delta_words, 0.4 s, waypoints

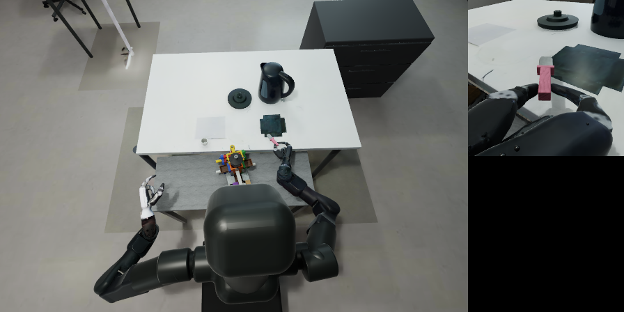R 215 1048 528, -58 30 76, 80 4 60, 12, tips 0 103 165, -2 139 179, -10 98 117, -31 99 119, -48 100 120. L -355 929 283, 70 -2 72, -66 -41 63, 44, tips -7 107 159, -6 174 167, 8 110 110, 33 113 109, 41 114 111. Camera 1092, -1 92 40, 100 2 0

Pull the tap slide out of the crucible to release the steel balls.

R right 4 down 15 away 5 cw 3 close 12t500500500i500500500 L left 4 down 4 near 1 tipnear 1 ccw 1 open 6t500500500i500500500
